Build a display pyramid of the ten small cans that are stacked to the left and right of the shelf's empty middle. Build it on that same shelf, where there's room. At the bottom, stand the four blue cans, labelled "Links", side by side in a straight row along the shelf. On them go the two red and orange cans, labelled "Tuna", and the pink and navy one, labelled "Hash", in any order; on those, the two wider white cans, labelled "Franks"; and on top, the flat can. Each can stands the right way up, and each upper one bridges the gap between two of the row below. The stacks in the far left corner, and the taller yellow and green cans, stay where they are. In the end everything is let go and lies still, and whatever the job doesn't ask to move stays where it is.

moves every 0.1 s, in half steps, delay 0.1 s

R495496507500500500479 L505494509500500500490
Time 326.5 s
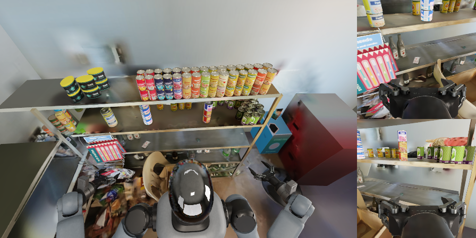C548 R613742363460525588591503540104e585753237 L387739350524555580595504469104e398708213

R489490514500500500479 L509486518500500500490
R472476532500500500486e527478486 L521468542502500500492e466468519
R460466546e537474488 L530454560504500499500e452458530
R441462559 L544444577506502499500
R432448574 L547432591509500497500
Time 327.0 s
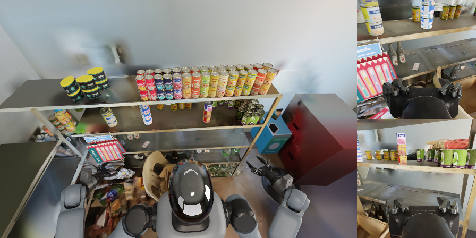C548 R607736371461525589592503539083e591750237 L391731361524553581595503470093e391704219

R423436580e562490543 L554424599515502496500e435470568
R423434582e601438513 L552430596516502499500
R421444580501498496500 L552428598517500497500
R422454578 L554424599519500493500e447468582
R422450578 L552424598521500494500e453456583
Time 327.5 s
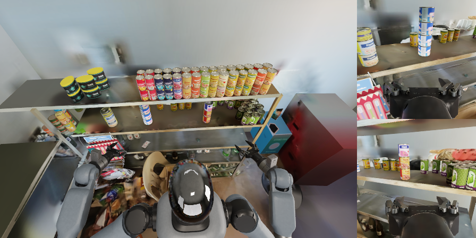C548 R590720393462524589592503539083e612740247 L405712387526540588596503471093e375700238

R426448578500498498500 L546432597519500495500
R426444578 L548428600517500495500
R425440580e580400611 L545426601515498494500
R431440583e579354609 L546426599515498496500
R435446584501502496500 L544428597513500496500
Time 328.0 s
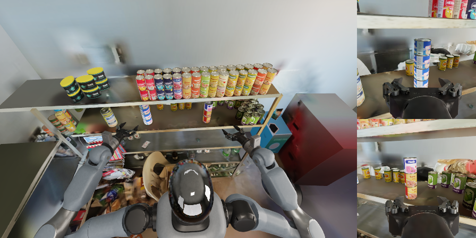C548 R570705414461523589592503539083e635715271 L418692414527523594596503472093e365691264

R437446581 L538438584509500497500
R440448579 L526446572
R456458569 L516460547
R466472557 L507474530
R477482539 L502490514
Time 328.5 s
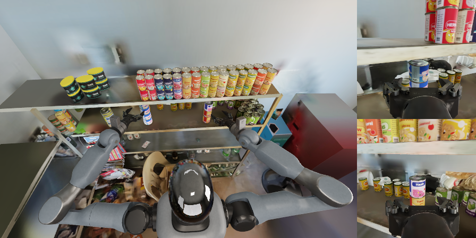C548 R554691433462523590592502539083e639664294 L427680432527518595596503472093e364684285

R486486524 L499496506
R496496511
R499498504
hold
hold
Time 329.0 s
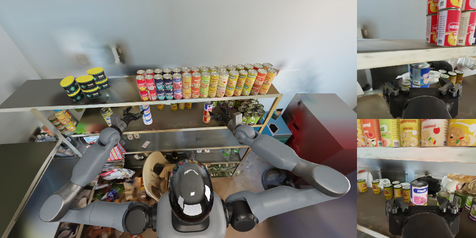C548 R551689438462524590592501539083e636655300 L427679433527518595596503472093e364683288

hold
L506502513
L511506528
L514514547
L512518559
L511516557
L507514552
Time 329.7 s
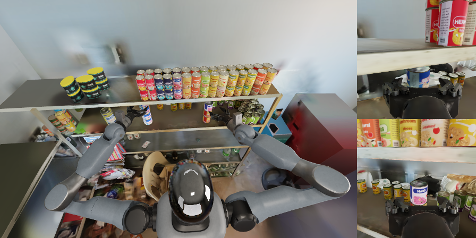C548 R551689438462524590592501538083e636655300 L431680443528518594596503471093e366680296

L502510535
L499508520
L496504510
L499504504
L498502502502498500460
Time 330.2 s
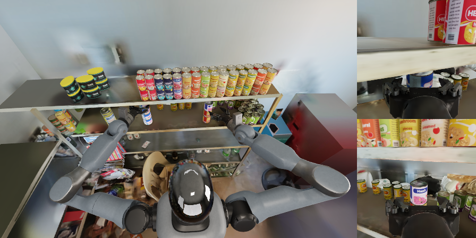C548 R551689438462524590592501538083e636655300 L433682449527518595596503472093e367679302

L498502502502500500460
L502504498500500500471
L500502500498500500489
L507496493498500500489
L514490488500500500489
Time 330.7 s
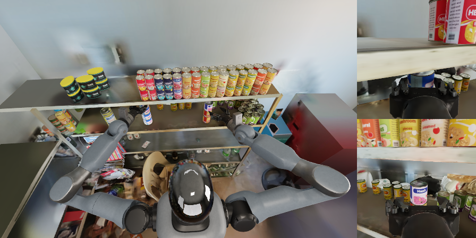C548 R551689438462524590592501538083e636655300 L432682450527517595596504473065e367679302

L542484469
L565480452
L600484438502506498490
L619494433502508500490
L633512448502510500490
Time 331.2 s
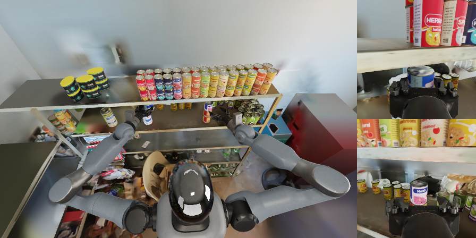C548 R551689438462524590592501538083e636655300 L447681440527518595596503472065e368678304

L636522465502512500490e519478552
L627546495500512500490e530480572
L618556520500510500490
L605570538500508500490
L598574545500508500490
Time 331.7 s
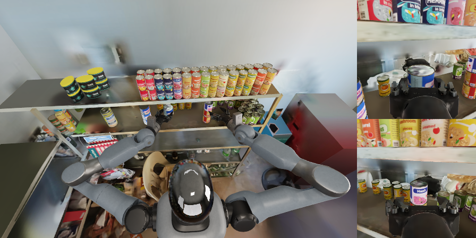C548 R551689438462524590592501538083e636655300 L480691437536517592593503463065e375675320

L597578539500506500490
L598578529500506500490
L602578518500506500490
L599576513500504500490
L587566511
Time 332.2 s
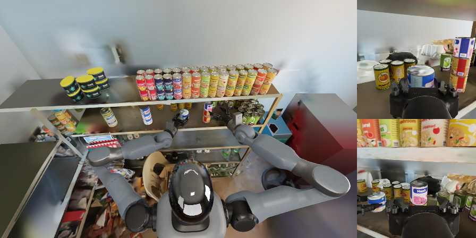C548 R551689438462524590592501538083e636655300 L507712444542517589590504457065e391680342

L571554512500502498490
L545532512
L525520508
L507502507
L501498504
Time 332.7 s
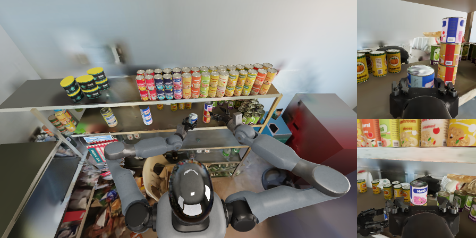C548 R551689438462524590592501538083e636655300 L521723446543518588590503456065e403685352

L497496504
L500496502
L500494500
L500494500
L500494502
L500494502
L500494500
L500494500
L500494500
L500494500
L500494500
L500494500
L500496502
L500496502
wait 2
L500504502
L498512500
L498520500
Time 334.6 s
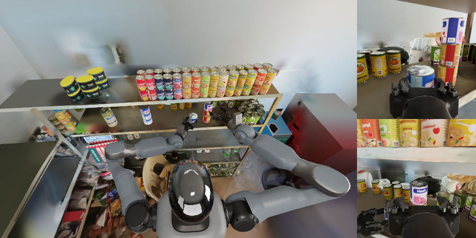C548 R551689438462524590592501538083e636655300 L521722446543516589590503456065e403686352

L500522498
L500516500
L502512498
L500506498500500502514
L502504498500500502514
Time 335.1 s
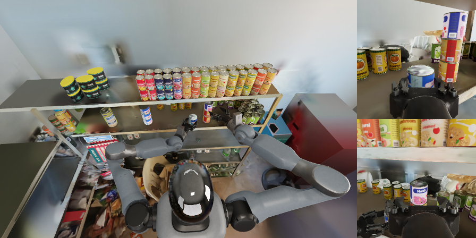C548 R551689438462524590592501538083e636655300 L521725446543517589590503456066e403687352

L502504498498500500511
L502508498
L494506487
L490506478
L473498459498500502515
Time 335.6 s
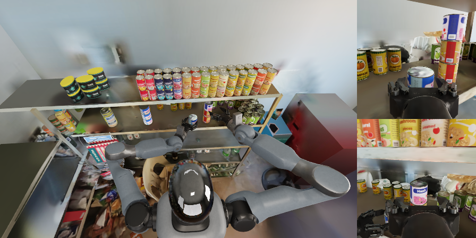C548 R551689438462524590592501538083e636655300 L520724445543516589590503456078e402686351

L457490442500500502515
L426478445498500502510
L405472453
L387462470498496502500
L387464474496494501500
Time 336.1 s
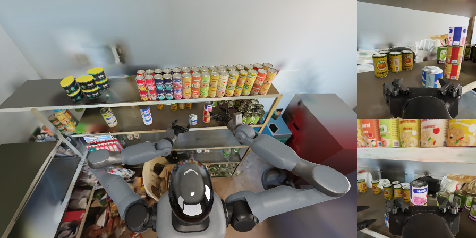C548 R551689438462523590592501538083e636655300 L501717435541517590591503458093e386683336

L384464480496492501500
L381464485498492502500
L380464487496492501500
L378462489496490501500
L380460491498492502500
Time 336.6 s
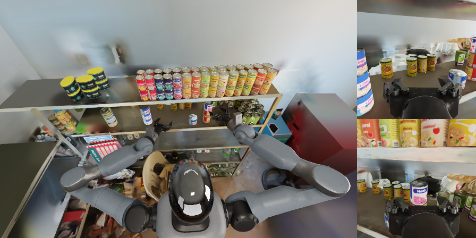C548 R551689438462523590592501538083e636655300 L469706432533520592594503465093e370680311

L379464493496492501500
L374462501496490499500
L377460507498492500500
L395468510
L409474513
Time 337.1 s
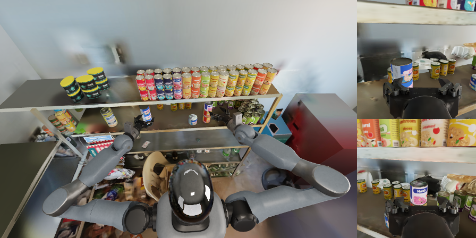C548 R551689438462523590592501538083e636655300 L439695431528522594596504471093e364682290

L439486512
L458494509
L483502503
L492506501
L500508498
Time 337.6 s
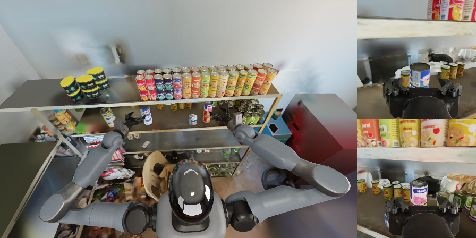C548 R551689438462523590592501538083e636655300 L427691433527521594596504472093e364683286

L500508498
L500508498
L502508498
L502506500
L502506500
L502506500
L502506500
L502506500
L502506500
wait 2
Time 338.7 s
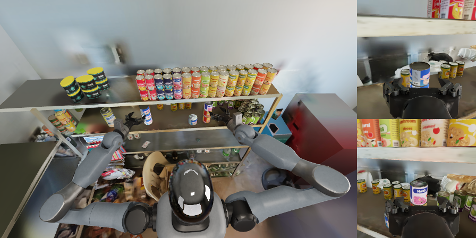C548 R551689438462523590592501538083e636655300 L427692433527522594596504472093e364683286

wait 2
L504504515
L507508528
L512514547
L512518559
L512518557
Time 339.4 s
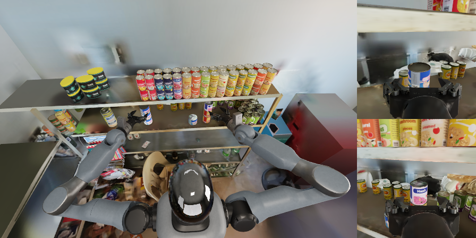C548 R551689438462523590592501538083e636655300 L430694440527522594596503471093e365682293

L506514550
L502508533
L499506520
L498502510
hold
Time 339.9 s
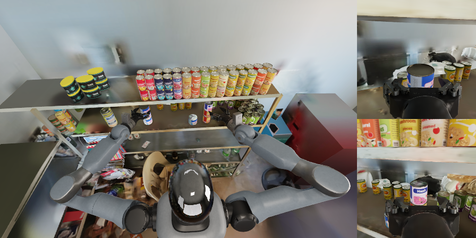C548 R551689438462523590592501538083e636655300 L432697449527522594596503472093e367680302

L500498502500498500460
L500498502500498500460
L502498498500500500471
L500498498500500500489
L507488497500500500488
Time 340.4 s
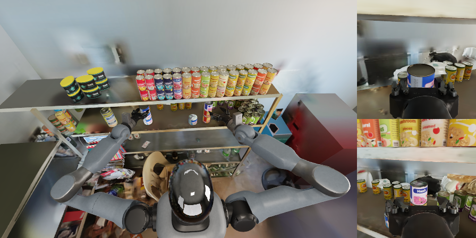C548 R551689438462523590592501538083e636655300 L432697450526522594596503472065e367679303

L514480498500502500489
L547468496
L574460495502506500490
L611478491504514501490
L623500493502516500490
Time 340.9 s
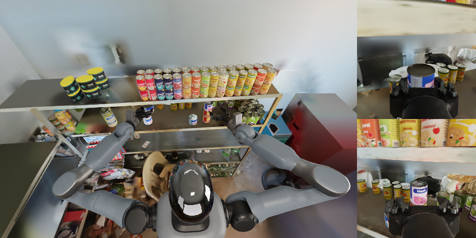C548 R551689438462523590592501538083e636655300 L443693449529523593595503470065e369678307

L628534490500522500490
L621550491502524498490
L613568491500524500490
L615570489500524500490
L611568493500520500490
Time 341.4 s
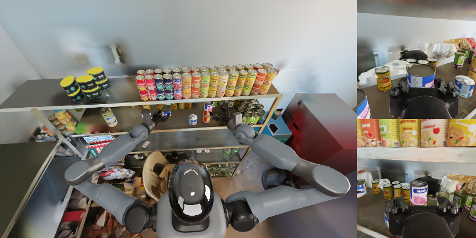C548 R551689438462523590592501538083e636655300 L474705446547523585587503451065e375678321

L609570494500518500490
L592556494502512498490
L574546496500506500490
L549528500
L530512501
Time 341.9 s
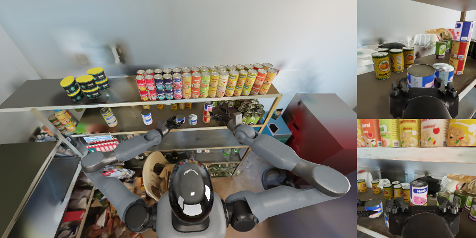C548 R551689438462523590592501538083e636655300 L498721444557524579581503441065e383682334

L510502504
L504496501
L500492502
L500492502
L500492502
L500492502
L500492502
L500494502
L500494500
